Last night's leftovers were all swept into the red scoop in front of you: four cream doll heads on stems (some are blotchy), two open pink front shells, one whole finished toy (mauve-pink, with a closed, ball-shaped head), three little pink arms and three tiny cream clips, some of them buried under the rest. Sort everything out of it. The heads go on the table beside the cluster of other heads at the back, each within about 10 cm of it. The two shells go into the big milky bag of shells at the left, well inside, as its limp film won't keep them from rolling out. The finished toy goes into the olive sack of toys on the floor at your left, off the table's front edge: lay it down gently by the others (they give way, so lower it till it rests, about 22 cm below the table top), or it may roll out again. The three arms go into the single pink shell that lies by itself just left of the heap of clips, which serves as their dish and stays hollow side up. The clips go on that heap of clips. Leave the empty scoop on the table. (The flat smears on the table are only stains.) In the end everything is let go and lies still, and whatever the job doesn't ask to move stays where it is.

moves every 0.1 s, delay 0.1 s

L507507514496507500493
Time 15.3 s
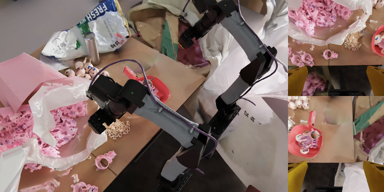C553 R547706485461586533564500576093 L466707384462587530563501578093

L515513528492514500493
L524523547486523499486
L527530555482527500489
L527533557480530500485
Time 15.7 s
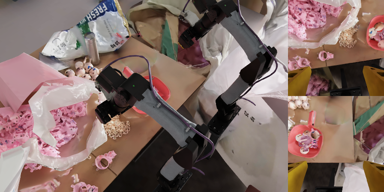C553 R547706485461586533564500576093 L472711395469590530577505564079

L527533556480530501490
L526531556482531501485
L526526558484533501489
L527522559486535500484
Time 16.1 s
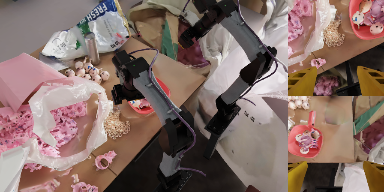C553 R547706485461586533564500576093 L483724416481596519594512532059

L529522558486536499489
L532525556486536498486
L535527554485536496491
L537528554489535496488
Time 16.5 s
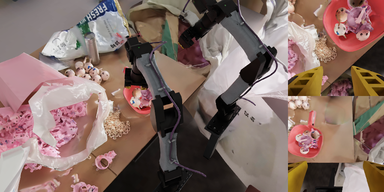C553 R547706485461586533564500576093 L491733439488598514599513495040

L539529553492533496492
L536529541494528495492
L532528532494524495495
L521527512492516495500
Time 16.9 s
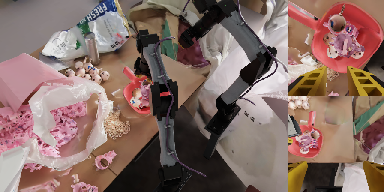C553 R547706485461586533564500576093 L500743460492599513593512464027

L513526500490509495500
L509518492491505495500
L509511492493504496500
L509505492494503496500
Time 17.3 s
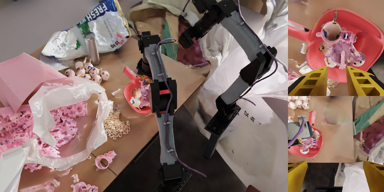C553 R547706485461586533564500576093 L502750463494599509590509457026

L508504492495503496500
L508504492495503496500
L508504492495502496500
L507504493495502497500
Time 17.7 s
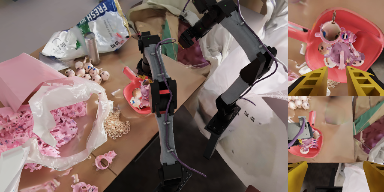C553 R547706485461586533564500576093 L503750463496600508589507455026

L505503495496501498500
L504501497
L503500498
L502499500
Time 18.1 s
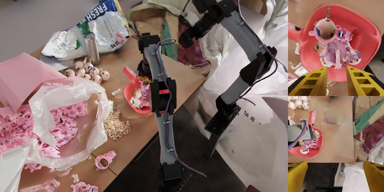C553 R547706485461586533564500576093 L504751461498600504589504454026

hold
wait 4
L499506500
L499511500
L499516500
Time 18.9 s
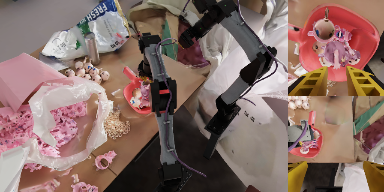C553 R547706485461586533564500576093 L505752461498600503589503454026

L499514503
L498509506505500501500
L498505508507500501500
L498504507506500501500
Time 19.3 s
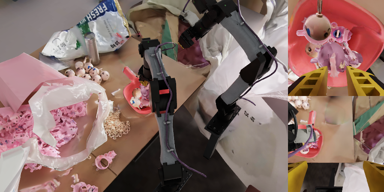C553 R547706485461586533564500576093 L505758459499600499589501454026

L498504507505500501500
L498504506504500501500
L498503506504500501500
L498503505503500501500
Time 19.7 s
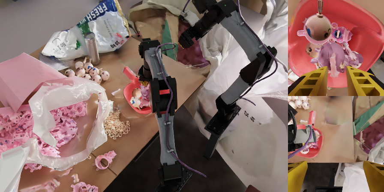C553 R547706485461586533564500576093 L505758459499600501589501454026

L498504505503500501500
L498503506503500501474
L499503505503500500474
L501504501501500499492
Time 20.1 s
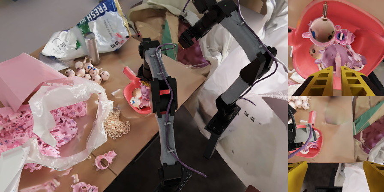C553 R547706485461586533564500576093 L504758461497600505589505454004

L501502498
L500502497
L500502497
L500502497
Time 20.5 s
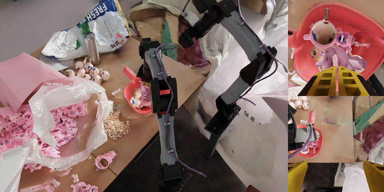C553 R547706485461586533564500576093 L505758462498600506589505454000

L500502497
L500502497
L500502497
L500502497
L500502497
L500502497
L500502497
L500502497
L500502497
L500502497
L500502497
L500502497
L500499497498500500520
L500497497498500500520
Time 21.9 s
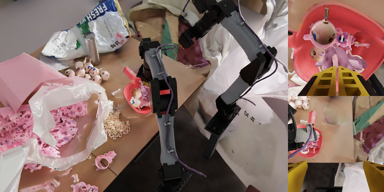C553 R547706485461586533564500576093 L505758462498600506589505454003

L500497497498500500514
L499497497
L499497497
L499497497
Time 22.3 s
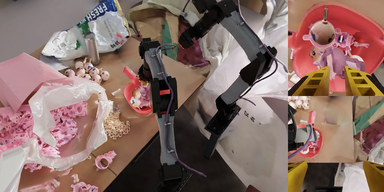C553 R547706485461586533564500576093 L505758462498600506589504454020

L499497497
L499497497
L499497498
L498497500
L498498501
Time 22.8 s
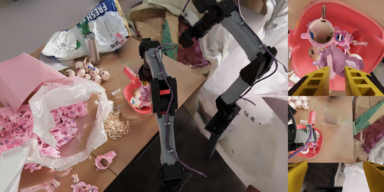C553 R547706485461586533564500576093 L505758461499600504589503454020

L498498501
L498498501
L498498501
L499498501
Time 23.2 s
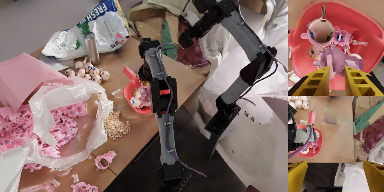C553 R547706485461586533564500576093 L505758461499600504589503454020

hold
hold
L497500504
L495501507
L494503508
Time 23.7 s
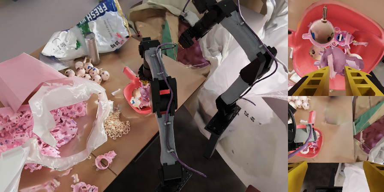C553 R547706485461586533564500576093 L505757462499600505589504454020

L495507504
L497509500
L497509499
L497507499
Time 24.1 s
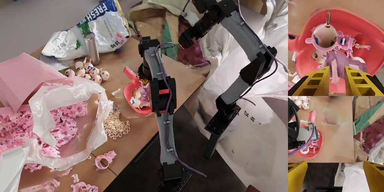C553 R547706485461586533564500576093 L504758464499600505588504453020

L497507499
L498507499
L497507500
L497506500
L497505501
L497504501500500500480
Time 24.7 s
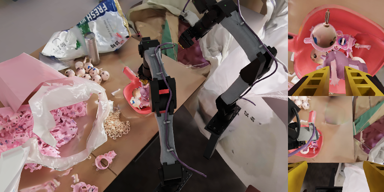C553 R547706485461586533564500576093 L504759464499600504588503453020

L498503500500500500480
L500503497498499499495
L501502496
L501499498
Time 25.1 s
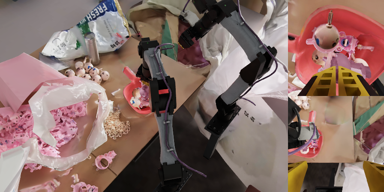C553 R547706485461586533564500576093 L504760464498600505588504453000

L501498498
L501497499
L501496500
L501497500
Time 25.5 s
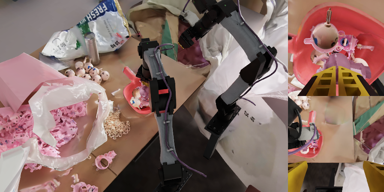C553 R547706485461586533564500576093 L504761464498600504588503453000

L501497501
hold
L500499502
L500499502
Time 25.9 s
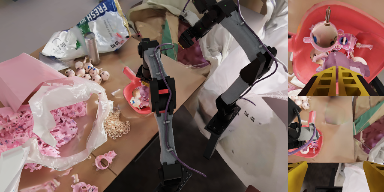C553 R547706485461586533564500576093 L504760463498600503588503453000

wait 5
L500493500502494500514
L499487498503488499509
L497486496504478498521
L495485494506469496514
L495484492507463495525
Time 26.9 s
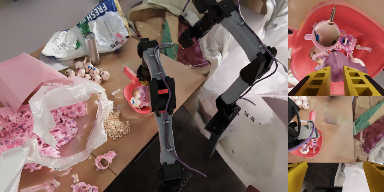C553 R547706485461586533564500576093 L503760463500600503594502465020

L495481492508461495517
L496480495509460495524
L496479498511459495516
L496478498511460495522
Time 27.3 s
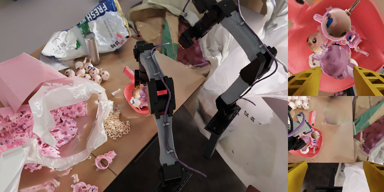C553 R547706485461586533564500576093 L502760459503600505600497503052

L496477499511461495515
L496479501510469496513
L497481502509476497506
L499483503508485499500
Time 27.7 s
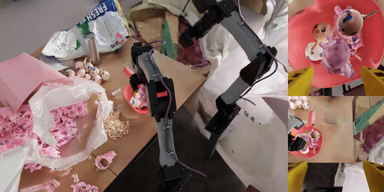C553 R547706485461586533564500576093 L500758457505599509592492537074

L500484503507491500500
L500484503507496501500
L500483502507498502500
L500484501506499502500
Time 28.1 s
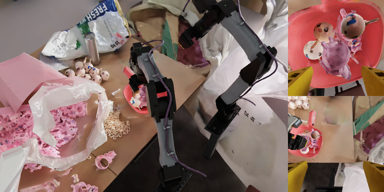C553 R547706485461586533564500576093 L500758457506599511588490546076

L500483501506500502500
L500484502506500502500
L499490502504500502500
L500497501
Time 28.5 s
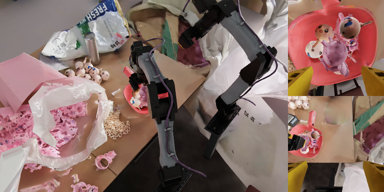C553 R547706485461586533564500576093 L500754458505599516588488547076

L500503500
L500504500
L500503500
L500502500
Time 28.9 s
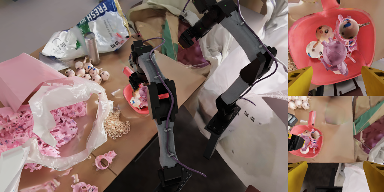C553 R547706485461586533564500576093 L500753458504598517588488547076

L499502500
L499502500
L499502500
L499502500
L499502500
L499514500
L499526499
L499534500
L500533504
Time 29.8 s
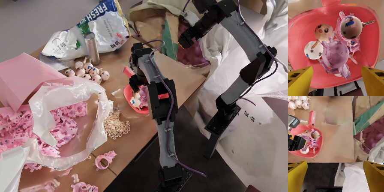C553 R547706485461586533564500576093 L501758457505599515588488547076

L499523509
L499520510
L499519508
L499521506
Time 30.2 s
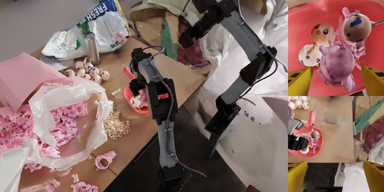C553 R547706485461586533564500576093 L500764458504598517588488547076

L500519503
L500517501
L500514500
L501514499
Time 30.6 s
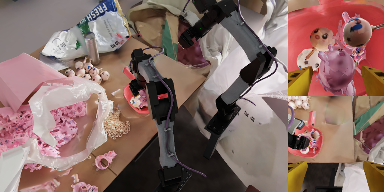C553 R547706485461586533564500576093 L500766459504598519588488546076

L501514498497500499460
L501514498497500499460
L501512498497501499460
L501512498497500499460
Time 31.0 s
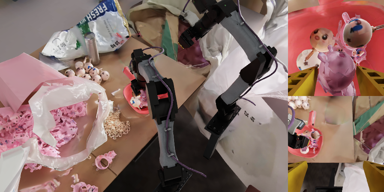C553 R547706485461586533564500576093 L500766459504598519588487547058

L501512498497501499460
L501502498497501499490
L501494497497500499490
L501482497497500499490
L501471497
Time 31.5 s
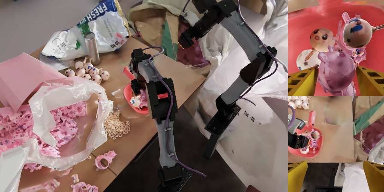C553 R547706485461586533564500576093 L500766459504598519588488547058

L501465498
L501463497
L501472495
L502480493
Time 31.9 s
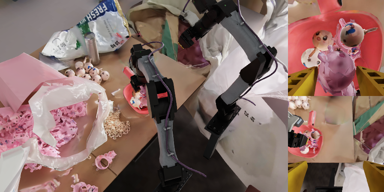C553 R547706485461586533564500576093 L500760461504598518588488547058

L502485494
L501484497
L501484498
L500484499
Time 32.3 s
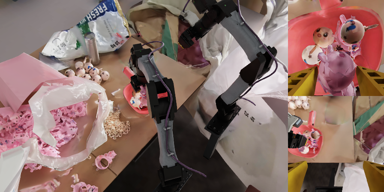C553 R547706485461586533564500576093 L500760459505599516588488547058

L500486499
L500489499
L500492499
L500492500
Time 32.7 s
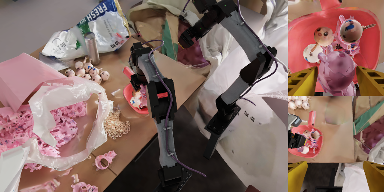C553 R547706485461586533564500576093 L500758459505599516588488547058

L500492501
L500493501
L500494501
L500495501
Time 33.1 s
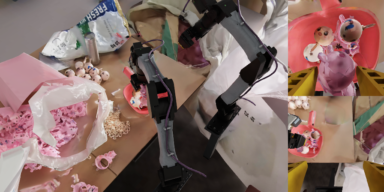C553 R547706485461586533564500576093 L500757459505599516588488547058

L500495500
L500495500
L500497500
hold
L500502500
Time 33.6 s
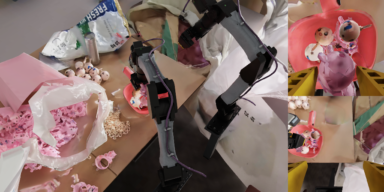C553 R547706485461586533564500576093 L500755459504598517588488547058

L500503500
L500503500
L500503500
L500503500
L500503500
L500503499
L500503499
R492512492497501498500 L490502488499497500490
R484524484495503496500 L481500477498493499490
R473542473490505493491 L465496459498487499490
R467550469489509492491 L450488449499482499490
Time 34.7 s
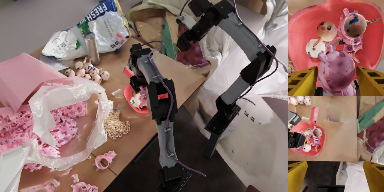C553 R544711480463589527563502578092 L498757454505599514586489550058

R464553470490513491490 L443485442500479499490
R462556471490516490494 L444486442500479499490
R461557472491517490491 L448491441498480499490
R461557471491517490494 L450493441497481498490
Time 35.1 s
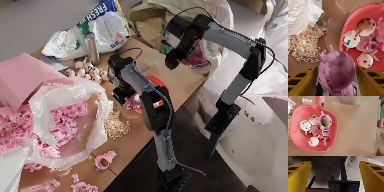C553 R533729467477596515565504575079 L479753435502599514572489569058

R461557470491517490492 L452494439496482497490
R461558469491517490494 L453493436495483496490
R465555470492516490492 L459494431495483496490
R468552470492514491495 L464494429495483496490
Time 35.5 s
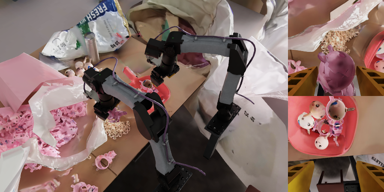C553 R520747455491599507574502568068 L460751416500599512552490585058

R476539475493512493500 L475494425496483497490
R481527480494510496500 L485496421496484497490
R487511488496507499500 L495498417496484497490
R491501493498505501500 L498499417495484497490
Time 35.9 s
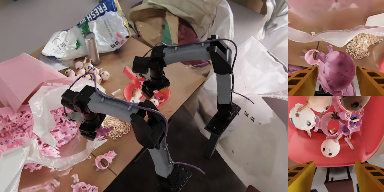C553 R513761448501600501579499561065 L450749392499599510531491595058

R494498496499503501500 L503500417495483497490
R496498496 L506501418495484497490
R497499496 L513502418495484497490
R497499496 L517501419496484497490
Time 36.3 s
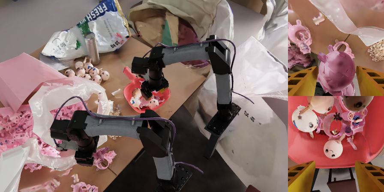C553 R512761448500600501581500559065 L448749364498600507507494600058

R499500496 L526502422496485497490
R500501497 L532503424496485497490
R502501498 L543508430497488497490
R502500499 L548512435497490497490
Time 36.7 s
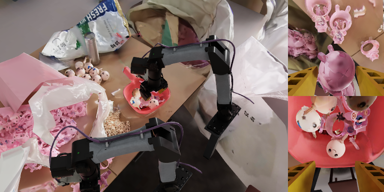C553 R511761447499600500581501558065 L455749337498600503484497599058

R502500500 L551515439497492498490
R502500500 L548515439497492500490
R503500500 L545521439496493500490
R503500500 L543527439496493500490
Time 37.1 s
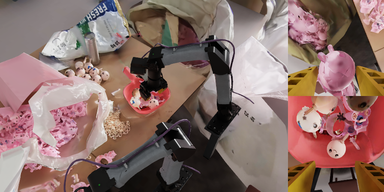C553 R510761447499600500582501558065 L473754317500600502466498594058

R503500500 L535543445497499500490
R503500500 L528555449497503501490
R503500500 L517561458498507500490
R503500500 L511563463498507500490
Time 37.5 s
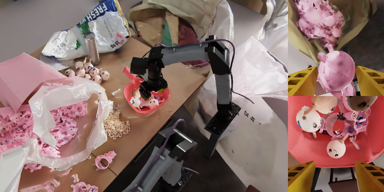C553 R511761447499600500582501558065 L487766301500600500457500590058

L504548470498507501490
L502536476497505502490
L499521484497505501490
L500514492499504500490
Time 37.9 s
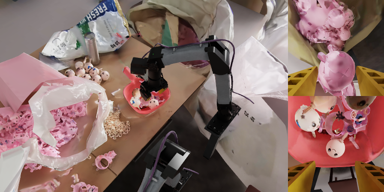C553 R511761447500600500582500558065 L489779293499600499460501592058

L501510497
L503510500502502498490
L504510501502501498490
L504510501503501498490
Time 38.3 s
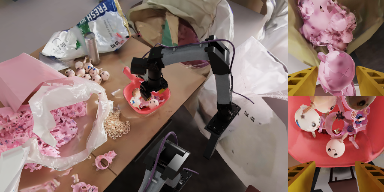C553 R511761447500600500582500558065 L488780291498600496462503592058

L504509502502501498490
L503506501
L502502501
hold
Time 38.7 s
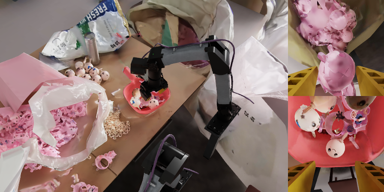C553 R511761447500600500582500558065 L489782291499600498463501593058

hold
R500512500 L498516500
R500524500 L495533499
R499534500 L492556499
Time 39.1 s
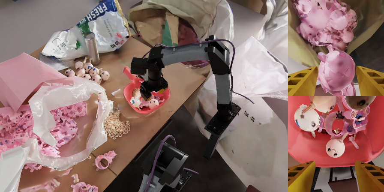C553 R512761447501600500582500558065 L489784291500600499463501593058

R494538501 L488568496
R489533502501500503500 L486569492497499502490
R488527502501500504500 L482564489495499504490
R488522502501500505500 L482557487493499505490
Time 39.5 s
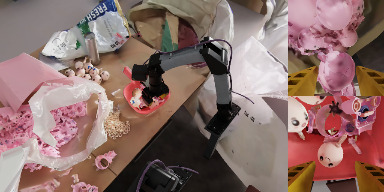C553 R514771446504600499582497558065 L490807294504600505463497593058

R490520502501500504500 L484554488493499505490
R492516501501500504500 L486543490494499504490
R492512501501500503500 L487534492495499504490
R493508501 L487523491495499504490
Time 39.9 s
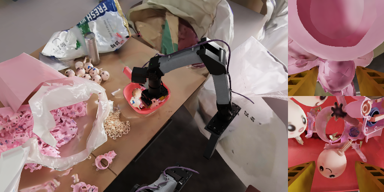C553 R513775447503600499582498558065 L490825293503600503463498593058

R493507501 L487519490495499504490
R494507501500500502460 L487518491496499503490
R494507501500500502460 L488517492497499502490
R496495500500500501460 L489511493498499502490
